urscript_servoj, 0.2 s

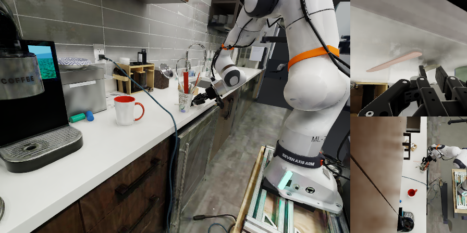R joints -23 25 -20 -124 89 119 -143, 531 -269 216, 69 43 -58, -53 85 0, 20. Camera 91 629 554, 47 -78 -40, -83 -55 9
servoj([-0.4032, 0.4406, -0.3576, -2.1664, 1.5515, 2.0740, -2.5009])
rq_move(196)

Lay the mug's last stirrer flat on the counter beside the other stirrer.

servoj([-0.4007, 0.4301, -0.3586, -2.1763, 1.5512, 2.0788, -2.4989])
rq_move(245)
